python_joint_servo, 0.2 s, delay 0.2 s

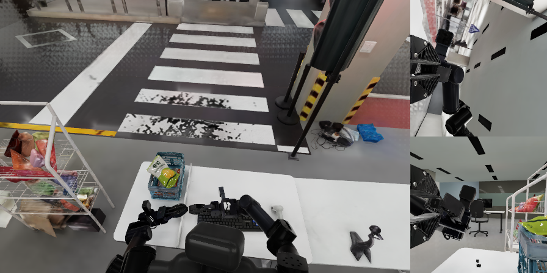R joints -44 -18 56 -57 -99 60 37, 384 120 231, -11 99 -1, 3 0 -100, 23. L joints -7 28 -15 -63 53 -13 -90, 383 159 239, 18 -92 34, -96 -9 27, 15. Camera -101 31 1332, 69 3 -72, 6 -100 2
right.servo_j([-0.765, -0.313, 0.971, -1.000, -1.730, 1.053, 0.641])
right.gripper.move(0.023)
left.servo_j([-0.125, 0.485, -0.268, -1.108, 0.932, -0.227, -1.571])
left.gripper.move(0.015)

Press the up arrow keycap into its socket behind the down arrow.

right.servo_j([-0.796, -0.250, 0.950, -0.858, -1.857, 1.167, 0.533])
right.gripper.move(0.024)
left.servo_j([-0.196, 0.420, -0.252, -0.961, 0.896, -0.396, -1.681])
left.gripper.move(0.000)
